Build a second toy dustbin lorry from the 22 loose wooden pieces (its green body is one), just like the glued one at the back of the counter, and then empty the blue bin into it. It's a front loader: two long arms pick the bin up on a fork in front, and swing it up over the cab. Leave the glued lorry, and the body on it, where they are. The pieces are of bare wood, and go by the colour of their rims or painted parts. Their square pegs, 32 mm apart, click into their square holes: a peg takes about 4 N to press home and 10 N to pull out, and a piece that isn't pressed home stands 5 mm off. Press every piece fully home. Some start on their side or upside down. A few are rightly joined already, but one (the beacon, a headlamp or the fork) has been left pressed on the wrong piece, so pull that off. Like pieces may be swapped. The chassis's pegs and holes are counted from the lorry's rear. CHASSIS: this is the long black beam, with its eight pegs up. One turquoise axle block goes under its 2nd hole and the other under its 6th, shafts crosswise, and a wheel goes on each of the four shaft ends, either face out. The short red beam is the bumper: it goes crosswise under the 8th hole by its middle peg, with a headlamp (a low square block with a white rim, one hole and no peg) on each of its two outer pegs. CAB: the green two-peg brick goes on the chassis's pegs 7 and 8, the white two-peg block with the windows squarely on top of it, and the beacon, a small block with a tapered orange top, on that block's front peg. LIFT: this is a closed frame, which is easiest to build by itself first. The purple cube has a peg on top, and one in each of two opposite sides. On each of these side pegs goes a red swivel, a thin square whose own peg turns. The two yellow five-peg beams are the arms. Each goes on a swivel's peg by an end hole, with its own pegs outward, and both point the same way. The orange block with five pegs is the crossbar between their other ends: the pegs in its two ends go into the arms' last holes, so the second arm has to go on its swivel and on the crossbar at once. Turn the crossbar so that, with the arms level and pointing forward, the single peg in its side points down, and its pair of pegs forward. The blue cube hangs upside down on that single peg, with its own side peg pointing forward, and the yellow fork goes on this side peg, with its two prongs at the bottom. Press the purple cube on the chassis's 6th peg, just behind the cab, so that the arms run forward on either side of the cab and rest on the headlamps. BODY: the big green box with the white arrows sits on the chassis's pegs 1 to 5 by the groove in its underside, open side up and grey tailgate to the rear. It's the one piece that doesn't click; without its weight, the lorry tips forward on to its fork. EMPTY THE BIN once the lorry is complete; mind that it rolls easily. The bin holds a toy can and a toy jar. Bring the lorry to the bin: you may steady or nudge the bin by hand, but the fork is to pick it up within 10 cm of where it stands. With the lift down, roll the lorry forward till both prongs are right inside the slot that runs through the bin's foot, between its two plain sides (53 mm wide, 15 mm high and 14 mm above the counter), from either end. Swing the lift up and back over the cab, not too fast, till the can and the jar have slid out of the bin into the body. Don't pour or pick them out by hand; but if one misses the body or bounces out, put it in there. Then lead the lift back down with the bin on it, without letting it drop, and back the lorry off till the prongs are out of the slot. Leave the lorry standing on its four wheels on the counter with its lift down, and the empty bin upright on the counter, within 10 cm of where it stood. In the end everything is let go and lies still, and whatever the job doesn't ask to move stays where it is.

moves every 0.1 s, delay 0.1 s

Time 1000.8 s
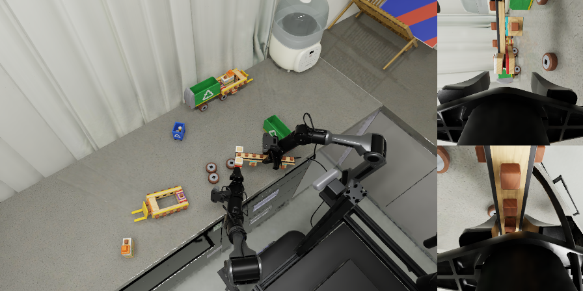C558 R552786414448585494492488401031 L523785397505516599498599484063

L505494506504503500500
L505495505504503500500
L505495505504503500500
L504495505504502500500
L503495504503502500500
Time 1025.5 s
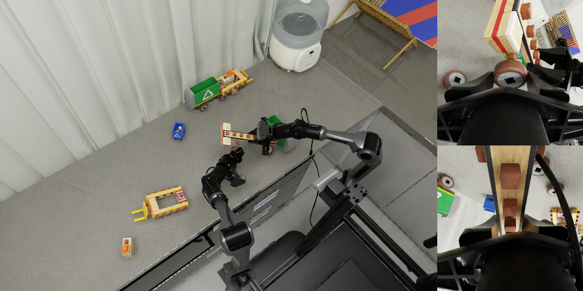C558 R536775434423563513500521402031 L523776417545540580563423503051

L501498504500498493490
L501497504500498494490
L500497503500499495490
L500499502500499497490
hold
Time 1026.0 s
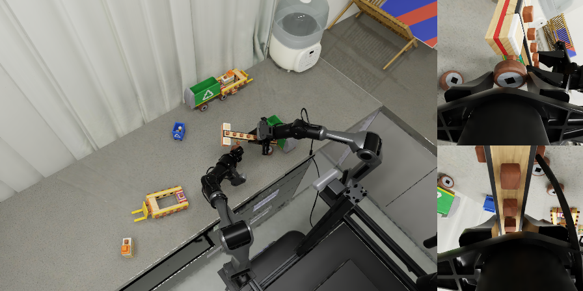C558 R536775434423563513500521402031 L523776418546538580559420504051

hold
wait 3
L501499504
L500498507
L500498509
L499499509
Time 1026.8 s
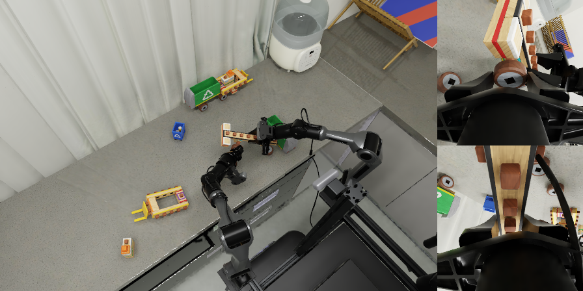C558 R536775434423563513500521402031 L524775420546537581558419503051

L500499509
L499499509
L499499509
L498500506
L498501503
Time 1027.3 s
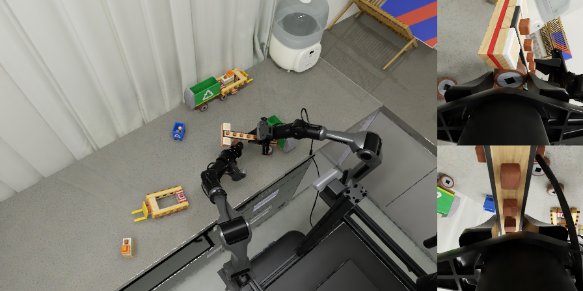C558 R536775434423563513500521402031 L524774423547536581557418503051

L499501501
L499501501
L499501501
hold
hold
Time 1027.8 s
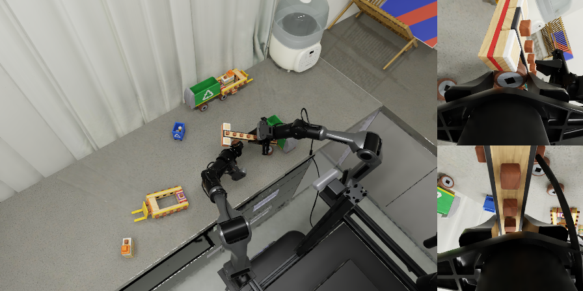C558 R536775434423563513500521402031 L524775424546537581558419504051

L500502501
L501503501
L502505501
L503506501
L503507501
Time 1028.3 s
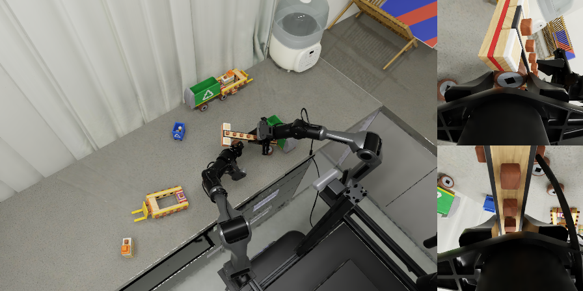C558 R536775434423563513500521402031 L524775424546537581560420503051

L503508501
L503509500
L503510500
L502508500
L502507500
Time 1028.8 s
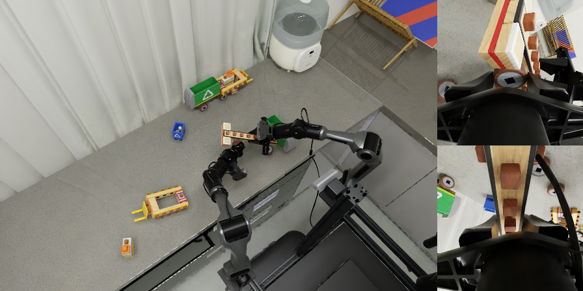C558 R536775434423563514499521402031 L525777425546537581560420503051

L502506500505497499490
L502507500510495498490
L502507500514494498490
L502506500516493498490
L503506499516493497490
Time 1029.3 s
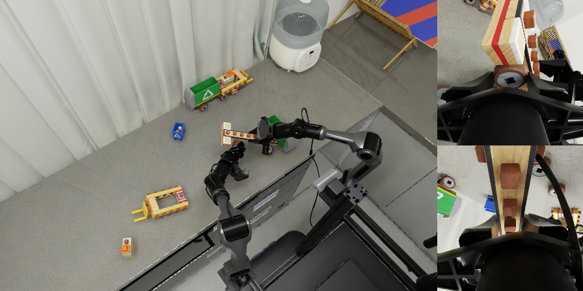C558 R537775435424563514499521402031 L525777425540525588559419496051

L503506499517493497490
L503506499517494497490
L503506499517494498490
L502506498512497495490
L502505498506500492490
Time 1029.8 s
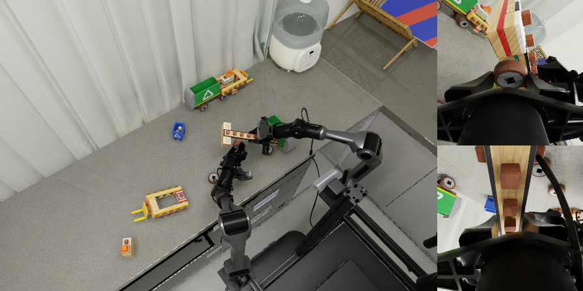C558 R537775435424563514499521402031 L526778426531503595557419484051

L502502498503500501490
L501500497501499511490
L500498497501500507490
L499497497500502500490
L500496497501502497490
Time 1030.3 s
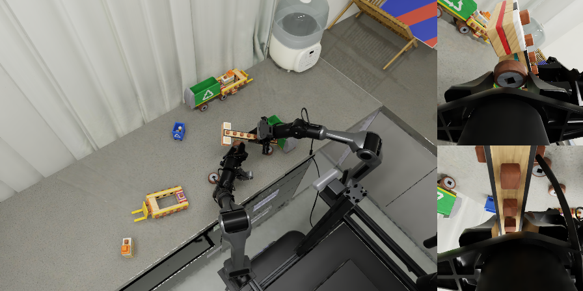C558 R537775435424563514499521402031 L526778427530503595559421484051

L501497497501503498490
L501497497
L501497497
L501497497
L501497497
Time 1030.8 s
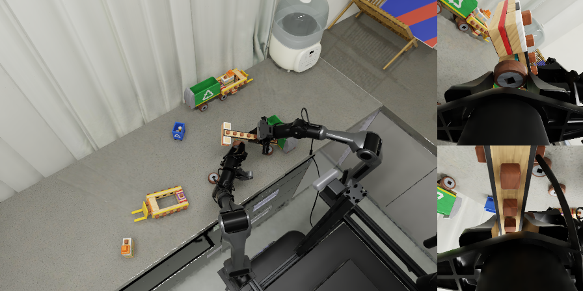C558 R537775435424563514499521402031 L526778427531503595557419485051

L502497498
L502497498
L502497499
L501498499
L502498499
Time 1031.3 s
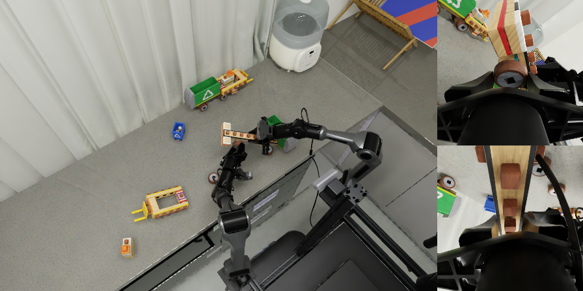C558 R536775435423563514499521402031 L525778426531503595557420483051

L502498499
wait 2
R502504496498499498490 L496493503503499496490
R503509491497498496490 L491487507504497492490
R504511488496497494490 L488484509505496489490
R505515484495497493490 L485481510505495487490
R505516485496496493490 L487481508506493493490
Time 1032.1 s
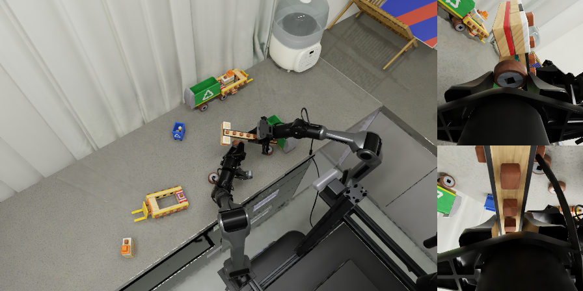C558 R536774435423562514498520402031 L525776427531498595550415482051

R505517485496496493490 L490482506506491500490
R505517484496496492490 L491483505503493506490
R505518484495496492490 L492484505498497509490
R505519483495496492490 L490486505501498510490
R505520483496496492490 L488489505507497512490
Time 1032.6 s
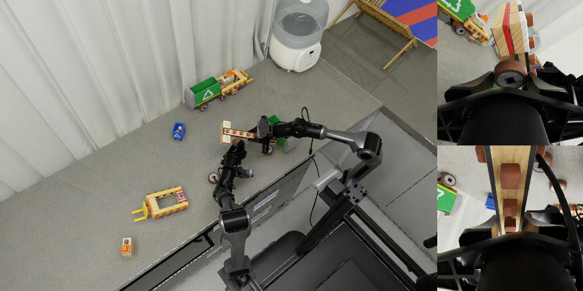C558 R536774435423562514498519402031 L525776428530501595556419484051

R505519484497496493490 L489487505507496504490
R505517486497496493490 L490485505505495496490
R504517486497496494490 L490485504503496491490
R504517486497496494490 L489485504503497489490
R503513492499497495490 L494492502501499494490
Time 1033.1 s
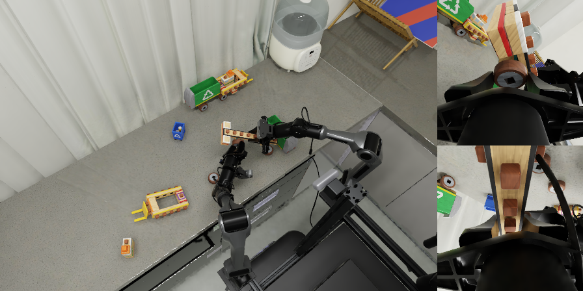C558 R536774434423563514498520402031 L525776428530500595557420482051

R502509496500499497490 L498497500500500499490
R502508497 L499498500500499502490
R501505501501500499490 L500501499500500501490
R500501504502501500490 L502503498499501501490
R500499506502501501490 L503504498499502501490
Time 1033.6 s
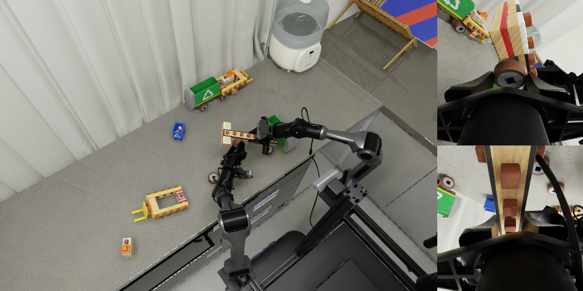C558 R537775434424563513499520402031 L525777427531501595555418482051

R499496508503502502490 L504504497499502500490
R499494511504502503490 L505506497498503500490
R499492514504503504490 L505508497497503500490
R499491515504503505490 L506508497497503500490
R498490515504503505490 L505507498498499505490
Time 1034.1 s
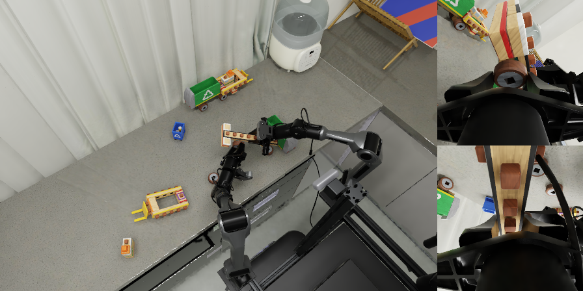C558 R537775433424564513500520402031 L525778426533501594555418482051

R498490515504503505490 L504507499499496509490
R498489516504503505490 L504506499499499507490
R498489516504504505490 L504505499498502502490
R498488516504504505490 L504505499497503500490
R497489513504503505490 L504505499498502500490
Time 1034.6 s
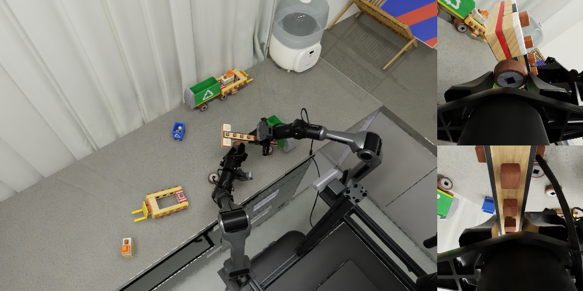C558 R537776433424564513500520402031 L525778426532502595558420483051

R498489513504503505490 L504505499
R498490512503503504490 L505506499498502501490
R499491511502503503490 L506506499498502501490
R499492511502503503490 L506507499498502501490
R499492510501503503490 L506507498498501501490
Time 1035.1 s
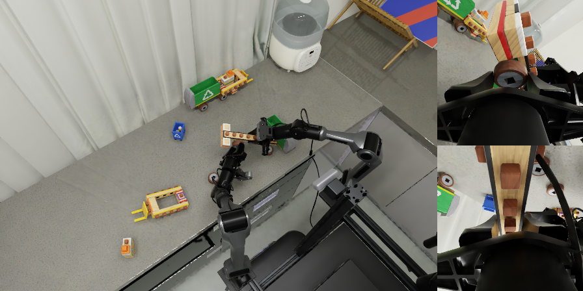C558 R536775434423563514500522402031 L525777426532502595557420482051

R499493509501503503490 L505506498
R499493509501503503490 L505506498498501501490
R500493509501503503490 L505506498
R500493509501503503490 L505506498498501501490
R499493509501503503490 L505506498498502501490
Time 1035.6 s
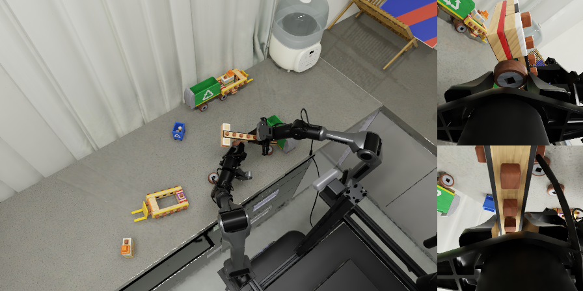C558 R536775434423563514500522403031 L525777426532502595557420482051

R499493509501503503490 L505506498
R500493509500503503490 L505506498
R500493508500503503490 L505506498
R500493508500502503490 L505506498
R500493509500503503490 L505506498
R500494509501503503490 L505506498498501501522
R500494508501502502490 L505507498498501501522
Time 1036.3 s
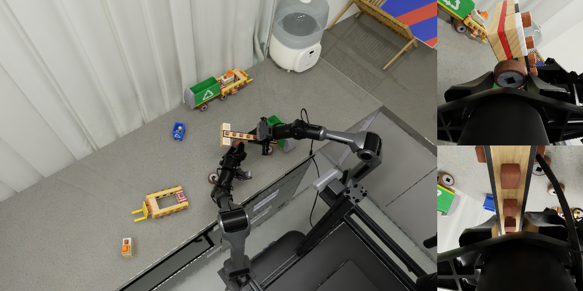C558 R536775434423562515500523403031 L525777426532502595557420482055

R500494507500502502490 L505507497498501501517
R501508490498497496490
R501517480497495493490 L496495502
R501516482497495493490 L496494502
R502514487497497495490 L496494502
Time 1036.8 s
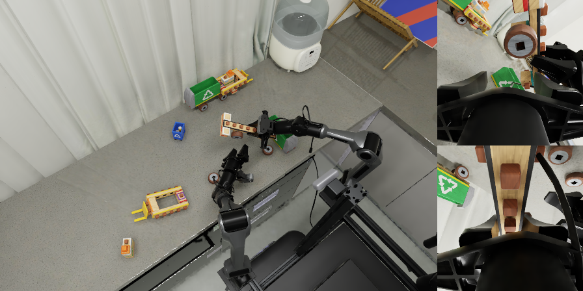C558 R535770438420557519494525403031 L528781425534505594558420483071

R503511493498498496490 L497495502
R502506498 L497495501
R501502499 L498496501
L499496501
L499497501
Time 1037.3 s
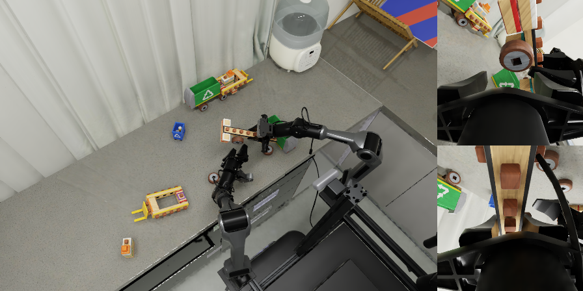C558 R536773437422560517497523403031 L527780426533505594558420484071

L500497500
hold
hold
hold
hold
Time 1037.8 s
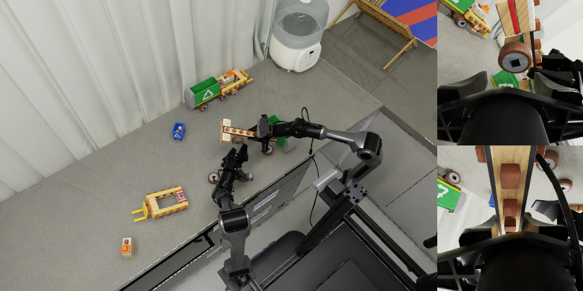C558 R536773437422560517497523403031 L527780426533504594558420483071

hold
R506500506500504500490 L497493492
R513500511500508501490 L494487483499500501500
R524499520500511501490 L493485478498500499500
R531497527501513501490 L494490477496500498500
R531496529502513501490 L494495480495499497500
R532496530502512502490 L496502486492498494500
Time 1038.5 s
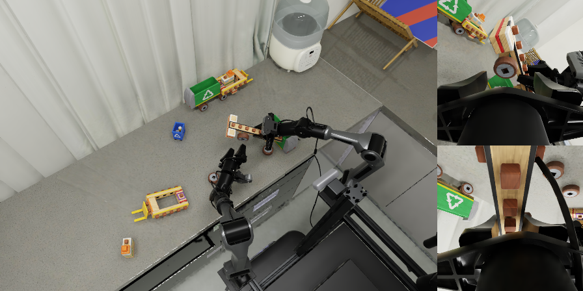C558 R546773444426561528482522404031 L524770418532502595557420483071

R533497530502511501490 L496508490489496491500
R534498531502511501490 L496512493487494489500
R523498522501507501490 L497513496489495492500
R523499522501507501490 L497514497490495491500
R526500524501508500490 L497515498489494489500
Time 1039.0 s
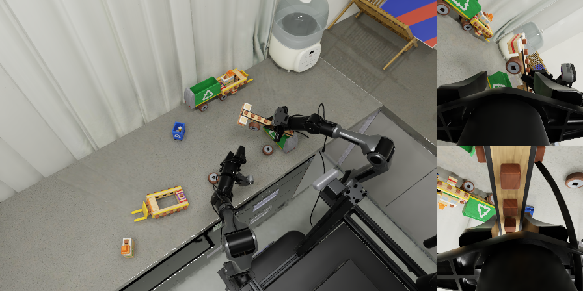C558 R557773453429561537471522407031 L523769415526508596551414493071

R531500527501510500490 L497516498488494487500
R533501529501510500490 L496517498487493486500
R535502529501510500490 L496518498487493486500
R534503527500509499490 L496519498487493487500
R533503527500509499490 L497520499488493487500
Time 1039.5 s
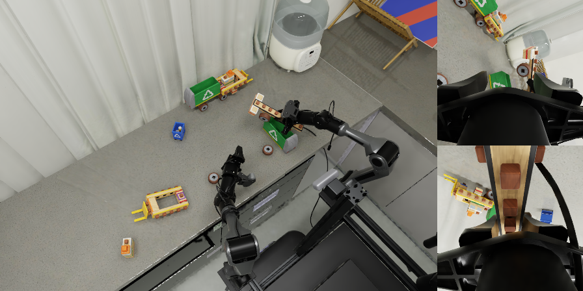C558 R571772465435560547458523412031 L521771414519516597537407508071

R534503527500510499490 L497520499488493487500
R535504528499510499490 L497520499488493487500
R524504519499507499490 L498518499490495490500
R524504519499507499490 L498517500491496490500
R527504522499508500490 L498517500490495490500
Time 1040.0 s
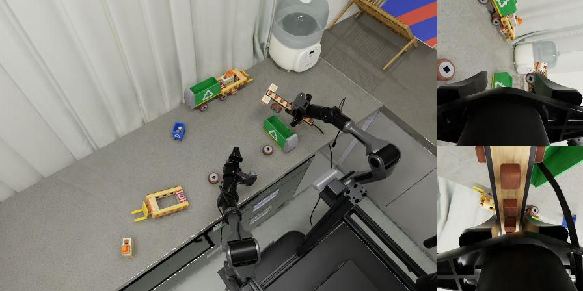C558 R585772475442559556447524419031 L520775414513525596520405522071

R533504527499511500490 L499517500490494488500
R524505520499508500490 L499514500492496491500
R524505520498510500490 L498513501491494490500
R527505524498513500490 L498515502490493487500
R522505522498512500490 L499513502491494490500
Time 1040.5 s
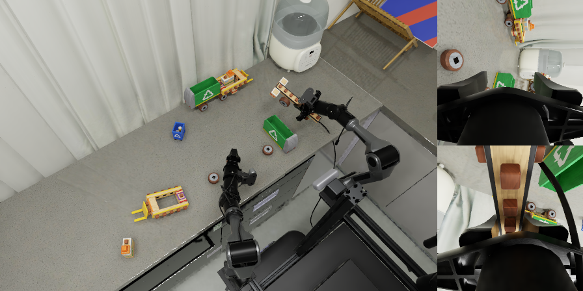C558 R595771482449559563437524426031 L519779413509532594505405532071

R513504516499507500490 L498515502490493488500
R504503511500503500490 L498517502488491486500
R501502508 L497519502487489484500
R500502508 L497521501486488483500
R500502507 L497522501486488484500
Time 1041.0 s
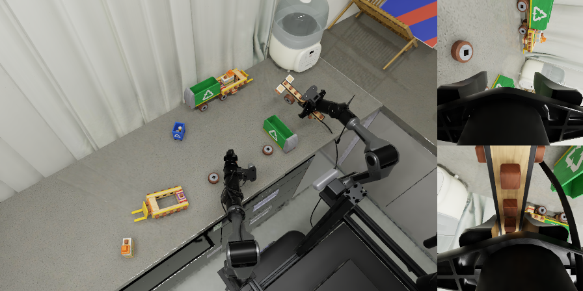C558 R598772485453560565433523430031 L517782413503544590478413543071

R500502507 L497523502486488484500
R500501506 L497524502486488484500
R500500504 L497525502486487484500
R500499502 L497525502486487485500
L497524502486487485500
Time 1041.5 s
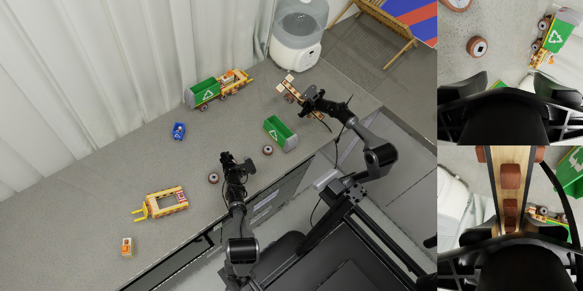C558 R598773486454560565432523430031 L516787413499556583451427548071

L497524501486486486500
L496524500486486487500
L496524500486486488500
L495523500486486489500
L496523500486486488500
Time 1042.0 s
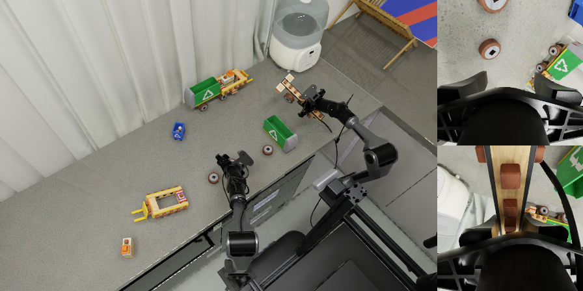C558 R598773486454560565432524430031 L515793414496568574427448544071

L495523499485485488500
L495523498485485489500
L495522497485485489500
L495522496486484490500
L494521496486484490500
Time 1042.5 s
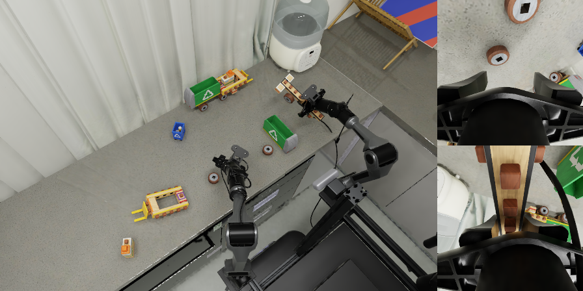C558 R598773486454560565432524430031 L515799415496579561408473529071

L493521495486484490500
L493520495486485491500
L493517494488489495500
L492516493487488495500
L492516492486486493500
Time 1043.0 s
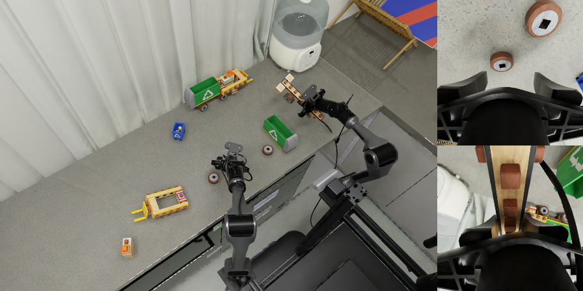C558 R598773486454560565432524430031 L515802416498586551401490512071

L492516491485483492500
L492515490485483491500
L493513490488488495500
L493510489491494499500
L493509489493499502500
